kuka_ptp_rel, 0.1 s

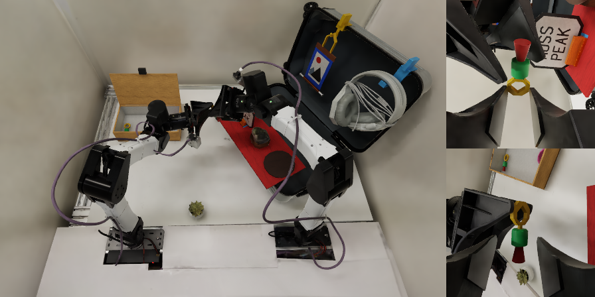R joints 29 99 94 -30 -24 37, 370 5 273, 45 72 -53, 30 -68 -67, 54. L joints -18 99 56 45 61 81, 400 31 267, 18 -98 2, -10 -4 -99, 29. Camera -180 5 950, 52 -2 -86, -2 -100 2

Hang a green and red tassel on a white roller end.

R: PTP_REL {A1 -0.17, A2 -0.04, A3 -0.30, A4 0.03, A5 0.29, A6 -0.17}
R: GRIP(12.7)
L: PTP_REL {A1 -0.01, A2 -0.18, A3 -0.06, A4 -0.07, A5 -0.38, A6 -0.02}
L: GRIP(0.0)
